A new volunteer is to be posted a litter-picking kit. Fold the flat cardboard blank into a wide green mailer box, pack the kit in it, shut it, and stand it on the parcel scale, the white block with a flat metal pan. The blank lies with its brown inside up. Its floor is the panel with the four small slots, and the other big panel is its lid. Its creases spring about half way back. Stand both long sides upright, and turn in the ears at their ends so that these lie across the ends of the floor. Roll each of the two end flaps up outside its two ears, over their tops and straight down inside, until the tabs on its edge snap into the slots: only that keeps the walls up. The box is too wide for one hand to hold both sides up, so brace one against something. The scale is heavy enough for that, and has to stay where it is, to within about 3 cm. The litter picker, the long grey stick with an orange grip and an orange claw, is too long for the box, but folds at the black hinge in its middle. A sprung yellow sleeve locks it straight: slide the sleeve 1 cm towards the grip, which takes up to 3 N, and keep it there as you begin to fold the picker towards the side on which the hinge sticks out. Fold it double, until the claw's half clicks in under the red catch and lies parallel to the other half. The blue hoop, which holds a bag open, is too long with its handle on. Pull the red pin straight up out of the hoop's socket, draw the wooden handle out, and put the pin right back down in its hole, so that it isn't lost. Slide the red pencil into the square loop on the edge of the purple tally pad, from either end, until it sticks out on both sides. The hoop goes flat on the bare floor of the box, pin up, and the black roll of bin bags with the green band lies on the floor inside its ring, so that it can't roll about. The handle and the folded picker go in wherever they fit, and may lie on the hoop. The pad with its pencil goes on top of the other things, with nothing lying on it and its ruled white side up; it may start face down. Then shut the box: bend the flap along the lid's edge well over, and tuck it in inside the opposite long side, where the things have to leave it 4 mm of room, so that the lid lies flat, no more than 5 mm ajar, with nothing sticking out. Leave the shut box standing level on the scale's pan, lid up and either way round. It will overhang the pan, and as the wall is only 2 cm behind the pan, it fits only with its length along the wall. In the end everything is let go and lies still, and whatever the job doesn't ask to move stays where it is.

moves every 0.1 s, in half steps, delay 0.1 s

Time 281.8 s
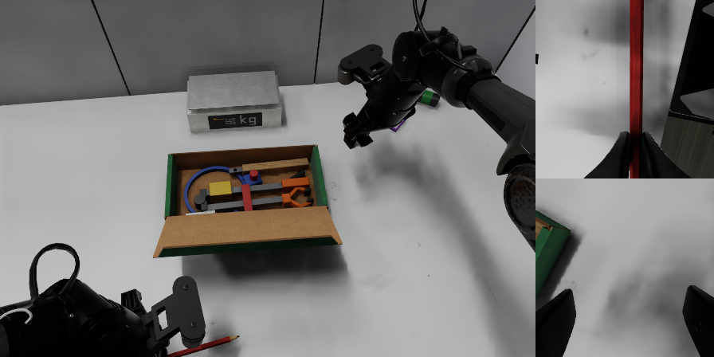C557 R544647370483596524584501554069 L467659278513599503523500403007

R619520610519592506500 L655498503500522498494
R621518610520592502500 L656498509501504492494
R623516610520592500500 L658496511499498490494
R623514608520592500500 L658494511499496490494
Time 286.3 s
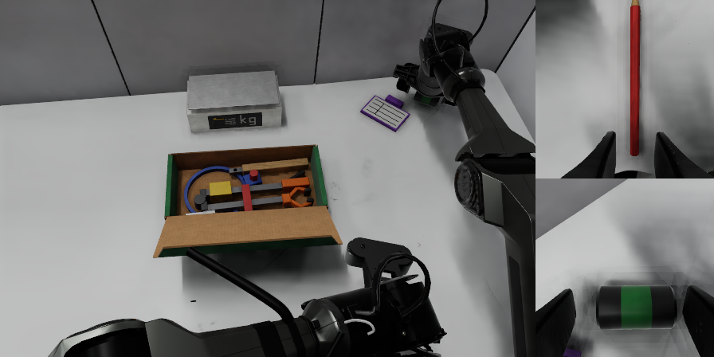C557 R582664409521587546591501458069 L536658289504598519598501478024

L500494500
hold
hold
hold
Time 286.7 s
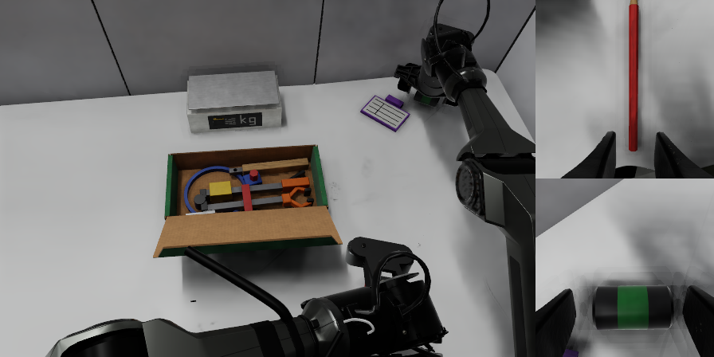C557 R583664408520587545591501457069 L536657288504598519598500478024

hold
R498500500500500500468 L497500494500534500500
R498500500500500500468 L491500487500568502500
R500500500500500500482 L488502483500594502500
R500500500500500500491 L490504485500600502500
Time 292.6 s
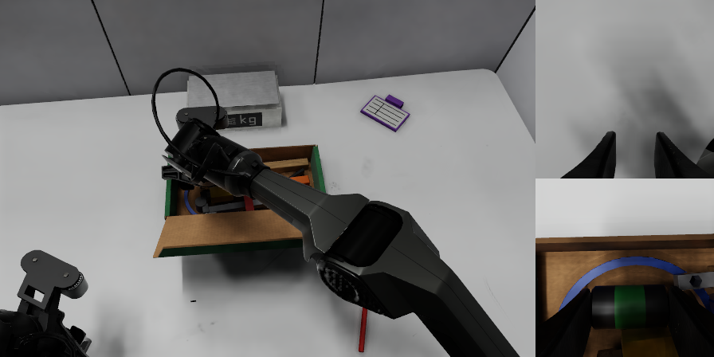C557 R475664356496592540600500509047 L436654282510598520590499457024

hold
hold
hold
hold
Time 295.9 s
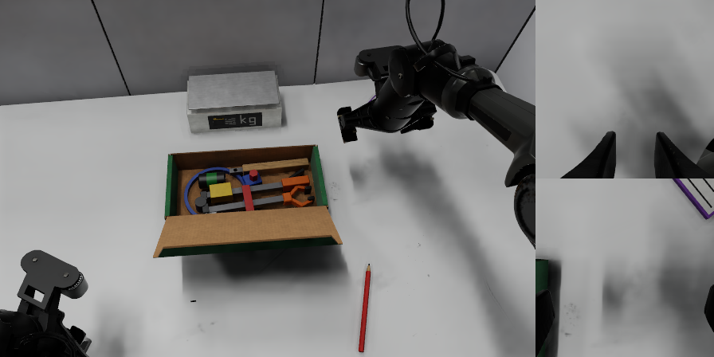C557 R546646370495594534599501512098 L436654282510598520590499457024

R548530612522602498500
R546528608523602496500
R545530600521604494500
R529520562513570495500
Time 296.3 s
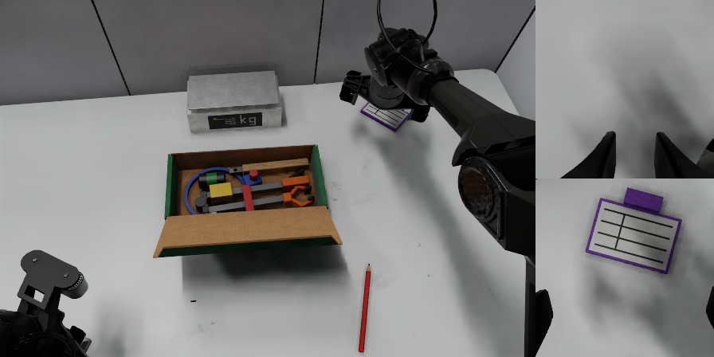C557 R554652390519589542590501455100 L436654282510598520590499457024

R514510522504536496500
R504502500500510496500
R498496502
R496496502
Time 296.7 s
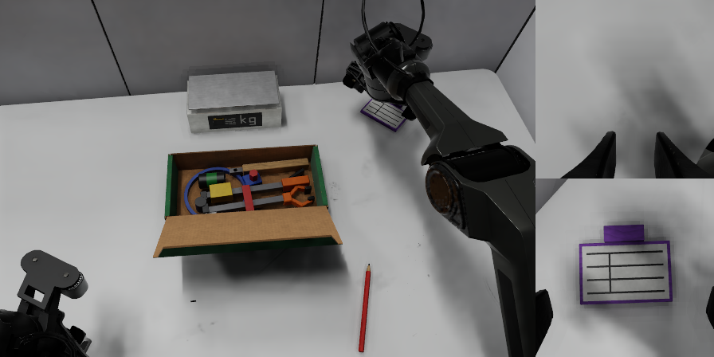C557 R557654395530588538577501436100 L436654282510598520590499457024

R496496500
hold
hold
hold
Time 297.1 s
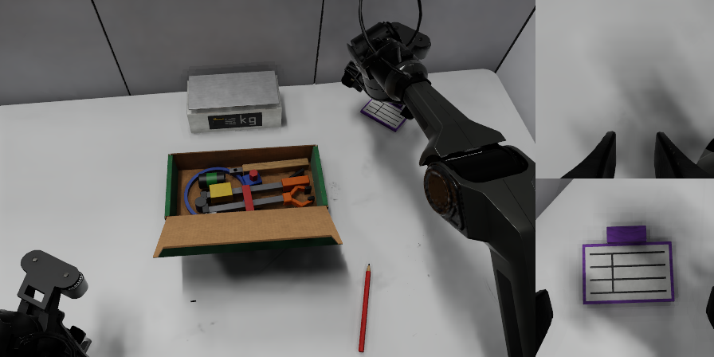C557 R557654395531587539577501436100 L436654282510598520590499457024

hold
hold
hold
hold
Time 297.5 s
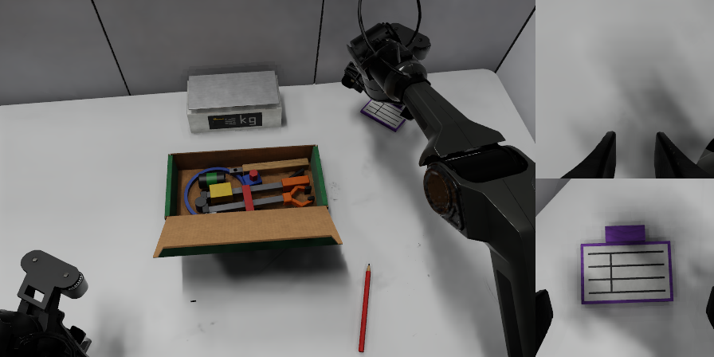C557 R557654395531587538577500436100 L436654282510598520590499457024

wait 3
R509528513
R517558526502498502500
R522576535
R528582539
R523554529
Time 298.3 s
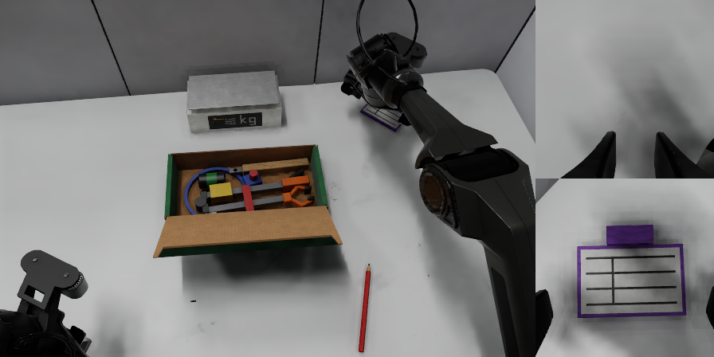C557 R558661397531587539578501437100 L436654282510598520590499457024

R512524517
R503506510
R499500508
R499502506
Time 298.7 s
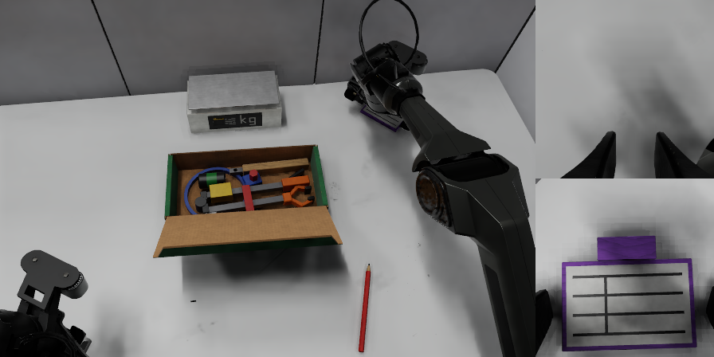C557 R561667399531587538577500437100 L436654282510598520590499457024

R501504506
R502502504
R502504502
hold
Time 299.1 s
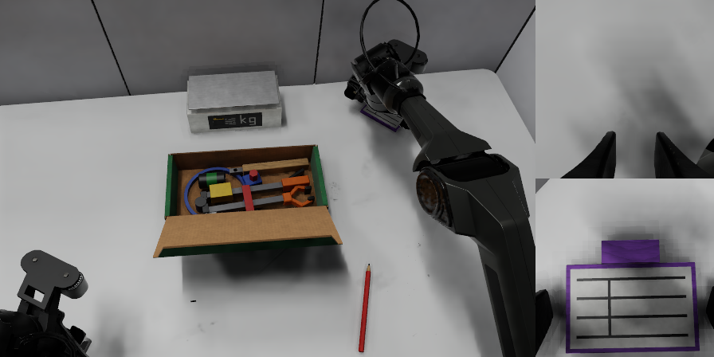C557 R561667400531587539578501437100 L436654282510598520590499457024

hold
hold
hold
hold
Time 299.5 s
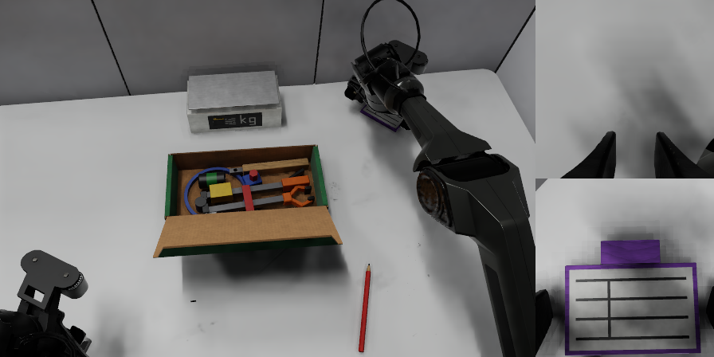C557 R561667400530587539578501437100 L436654282510598520590499457024

hold
R500496500
R500494500
R500494500
R500496498
R500498498498500498474
R502498498498500498474
R502498496498500498487
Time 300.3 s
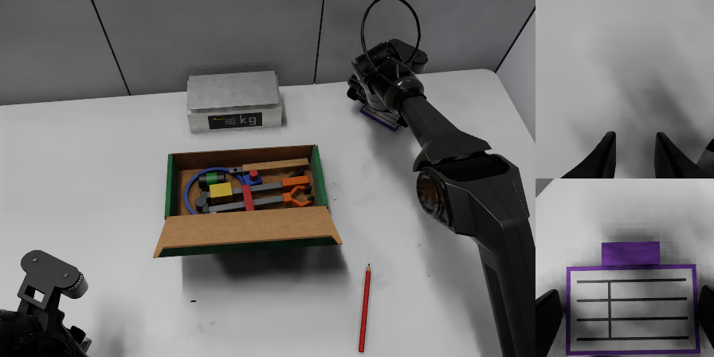C557 R560667400530587540578502438085 L436654282510598520590499457024

R503500494498502500492
R500500496498502500492
R500500496498502500492
hold
hold
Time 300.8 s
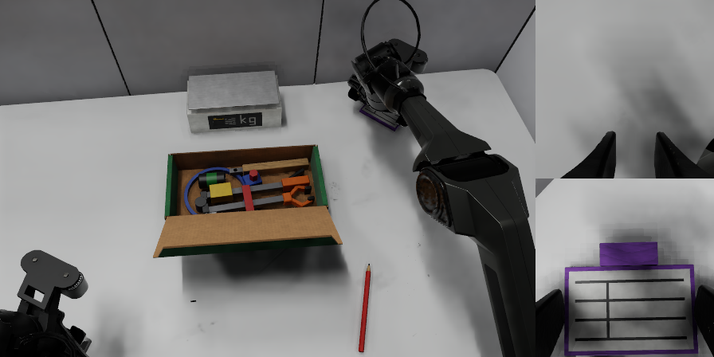C557 R561667400530587540578501438083 L436654282510598520590499457024

R494474479500488500490
R489452456498474500490
R477460417496452500490
R465472398498434502490
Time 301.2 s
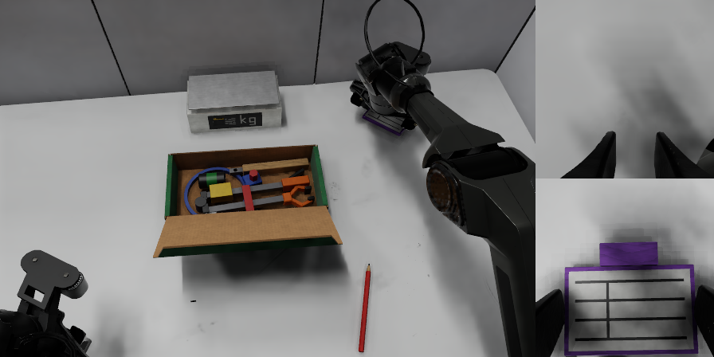C557 R561665395529588537580498441083 L436654282510598520590499457024

R457486383498422504490
R453496378498418504490
R453494376500418504490
R453494376500418504490
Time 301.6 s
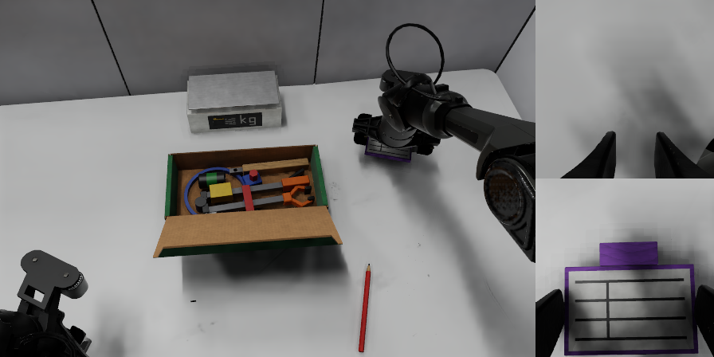C557 R557662372510591540598497481083 L436654282510598520590499457024

R456496387500424504490
R461502397500428504490
R471518434502454504490
R481532470506476503490
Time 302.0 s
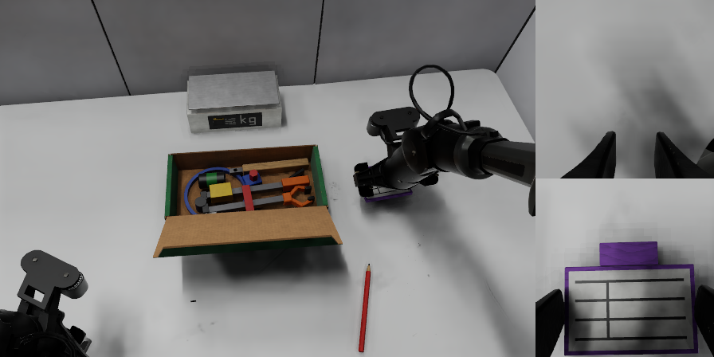C557 R551663352491593536597500523083 L436654282510598520590499457024

R490524495508492503490
R494512503506498501490
R496506504
R496504502
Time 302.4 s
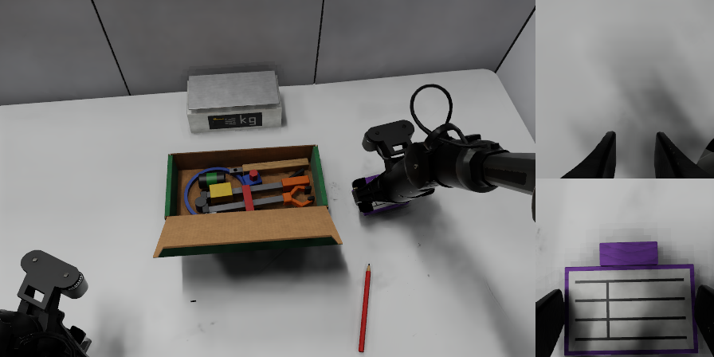C557 R550666349488592537596501529083 L436654282510598520590499457024

R498504502
R498504502
R498504502
R498504500
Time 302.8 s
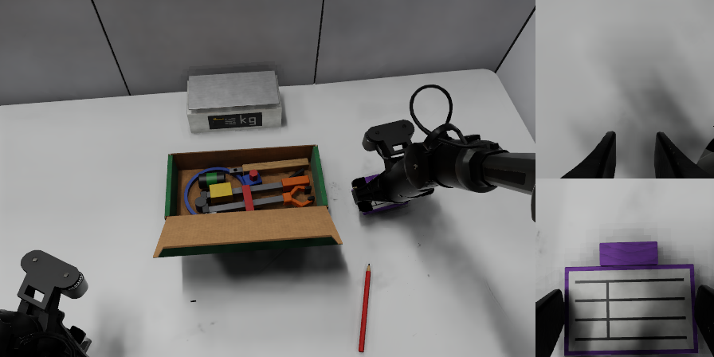C557 R550666350488592537596501528083 L436654282510598520590499457024

R500504498
R500504498
R500504498
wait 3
R500502498500500500515
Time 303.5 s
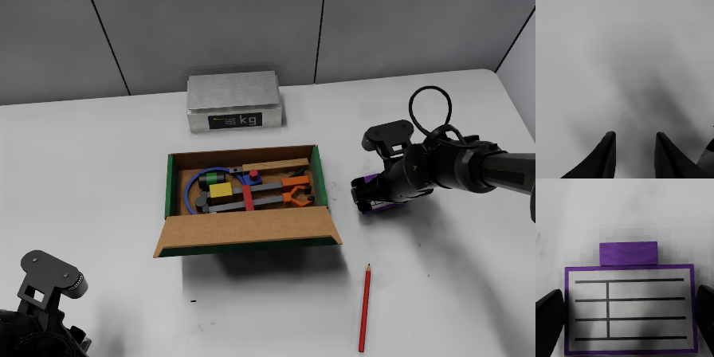C557 R549666350488592538596501529083 L436654282510598520590499457024

R500502498500500500515
R500500498500498500509
R500494502
R500494504
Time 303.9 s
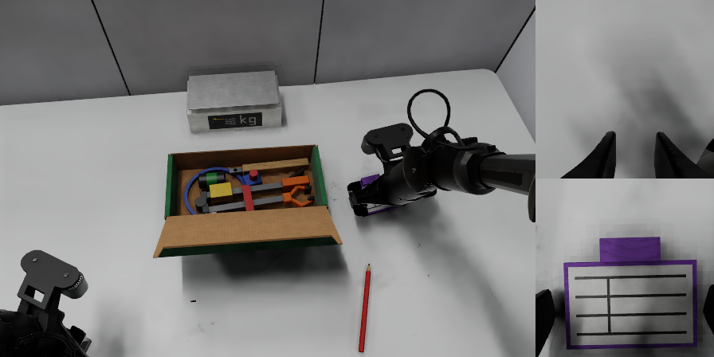C557 R549667349488592537596501529096 L436654282510598520590499457024

R500494504
R500474500
R501456494
R503444488
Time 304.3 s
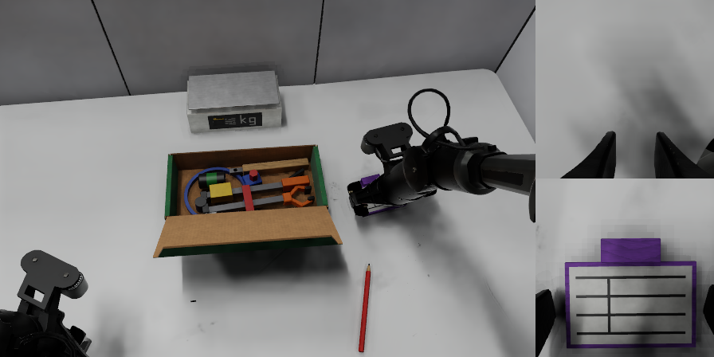C557 R549666349488592538595500530096 L436654282510598520590499457024

R504444480
R518460432492514499500
R529476384484528498500
R525492348478538498500
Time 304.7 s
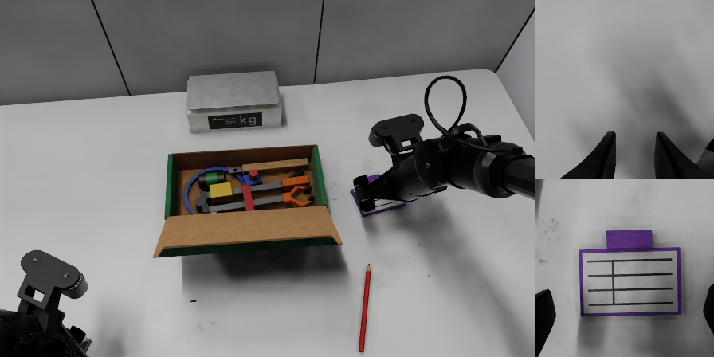C557 R550658346488591539596501529096 L436654282510598520590499457024

R514500335478540498500
R492500334480540498500
R478500337480540498500
R461498343480538498460
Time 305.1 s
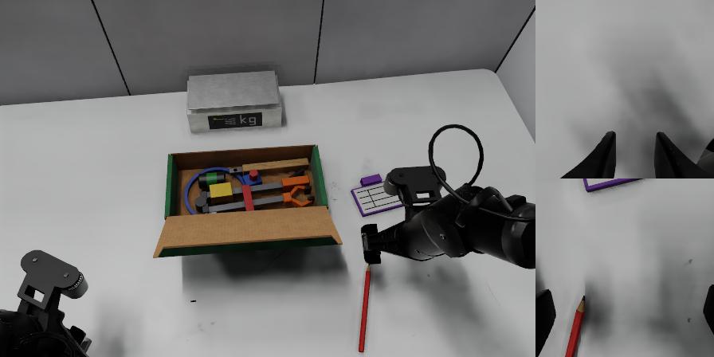C557 R551657317496596529600502506096 L436654282510598520590499457024

R450498348482538498460
R438498352482538498460
R431498358484538498464
R458496407490528497477
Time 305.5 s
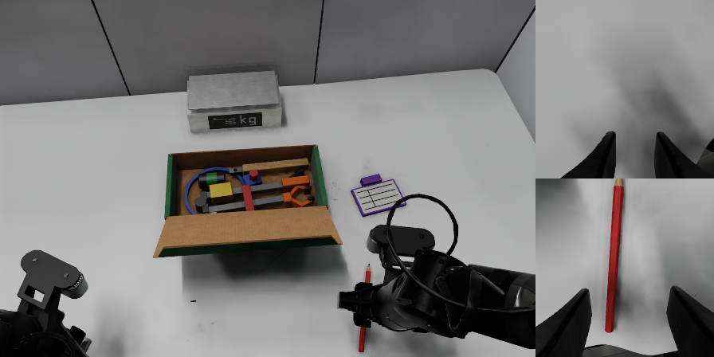C557 R541657295499598521599503490049 L436654282510598520590499457024

R485496456494518497492
R501498488496510496500
R505500494498504496500
R504500496
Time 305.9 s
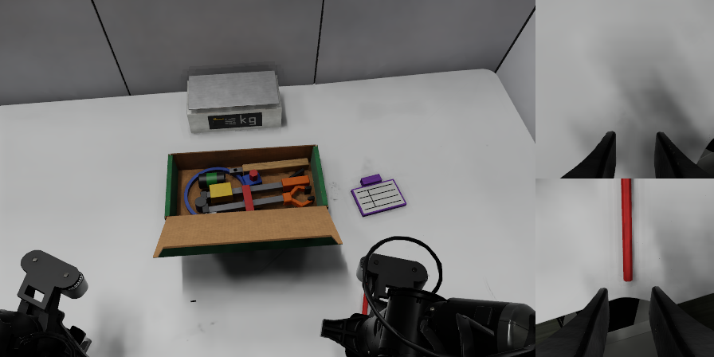C557 R535656283501598518598503480026 L436654282510598520590499457024

R506500499
R506500499
hold
hold
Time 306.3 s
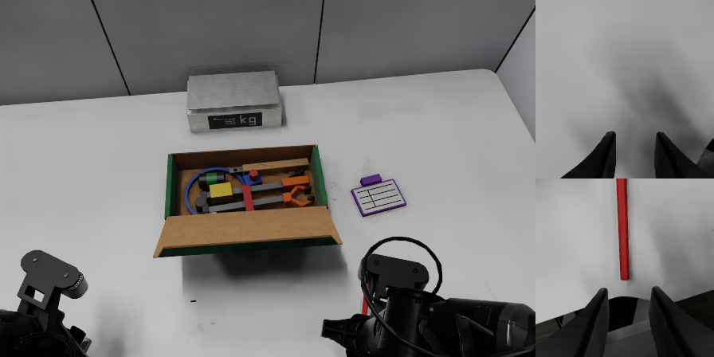C557 R536656283502598517598501479026 L436654282510598520590499457024

hold
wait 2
R497528506
R495554511500496500500
R496568514
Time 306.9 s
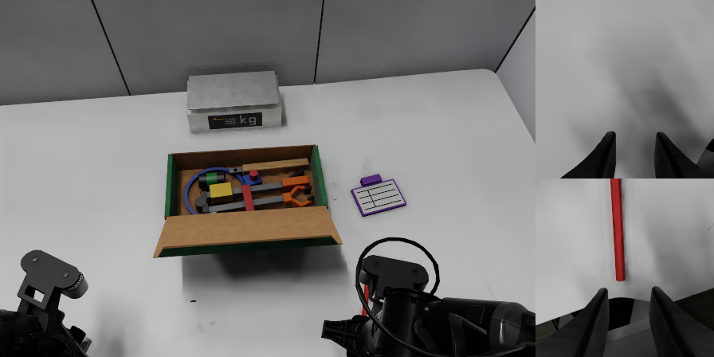C557 R536658283505599516598499478026 L436654282510598520590499457024

R498570516
R499546512
R499522506
R500508504
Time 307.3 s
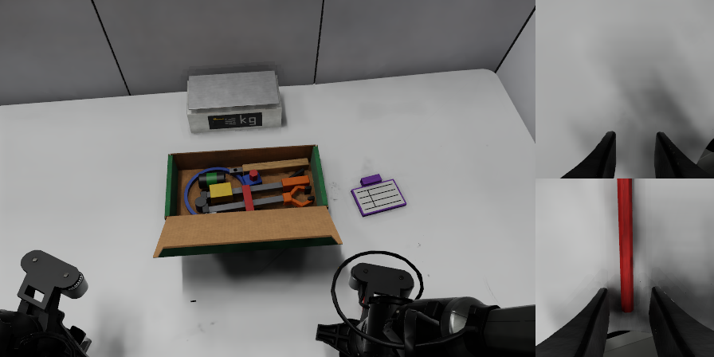C557 R535668285504599516598499480026 L436654282510598520590499457024

R504504500
R504504500
R504504500
hold
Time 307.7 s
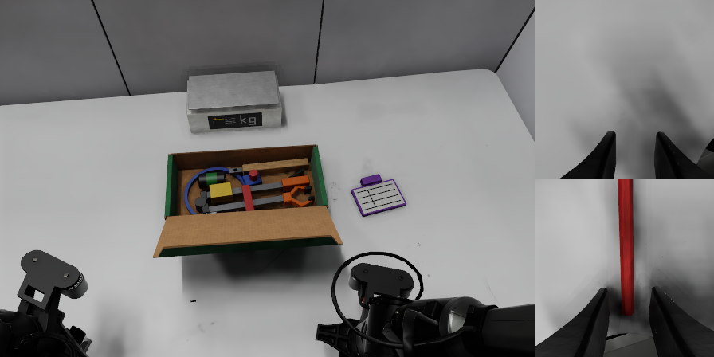C557 R535668285504599517598500480026 L436654282510598520590499457024

hold
hold
hold
hold
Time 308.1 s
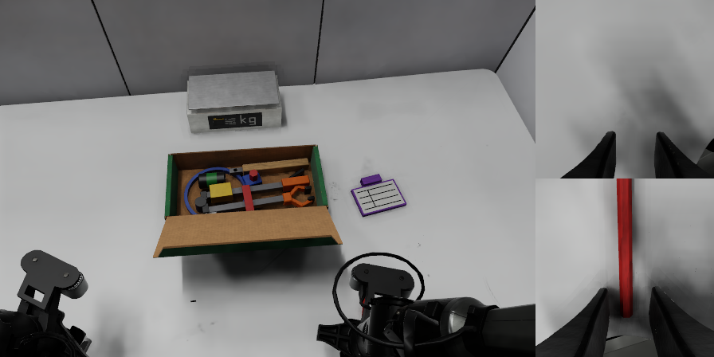C557 R535669285503599517598500480026 L436654282510598520590499457024

R500496500
R500492500
R500494500
R498494500
R498494500500500502474
R498494500500500502474
R498494500500500502489
R498494500500502502494
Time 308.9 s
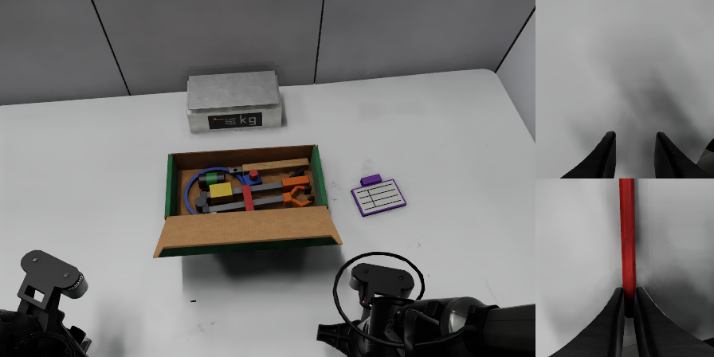C557 R535668285503599517598500481007 L436654282510598520590499457024

R500496500500502500494
R500498500500502500494
hold
hold
